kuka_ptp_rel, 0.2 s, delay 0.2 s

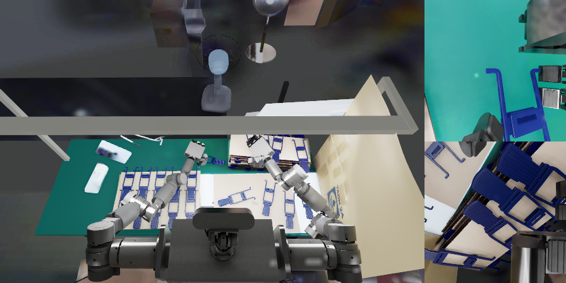R joints -71 81 -139 117 157 57 3, 533 -222 223, 14 -36 -92, -99 4 -17, 104, tips -59 -37 150, -93 -155 147, -68 -174 144, -6 -90 64. L joints -126 -97 -62 29 -46 12 -133, 622 134 29, -15 5 -99, 97 18 -14, 58, tips -57 80 130, -69 146 128, -46 170 130, -11 105 33. Camera -133 18 1370, 55 2 -84, 1 -100 -1

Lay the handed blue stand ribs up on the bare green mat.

R: PTP_REL {A1 1.23, A2 -0.89, A3 -1.80, A4 -0.17, A5 -0.53, A6 0.81, A7 2.16}
R: GRIP(105.0)
L: PTP_REL {A1 0.26, A2 0.17, A3 -0.30, A4 0.78, A5 -0.62, A6 -0.29, A7 0.87}
L: GRIP(69.1)
L: SET_thumb({thumb_x -0.2, thumb_y -1.8, thumb_z 1.4})
L: SET_middle({middle_x -2.3, middle_y 4.8, middle_z 0.2})
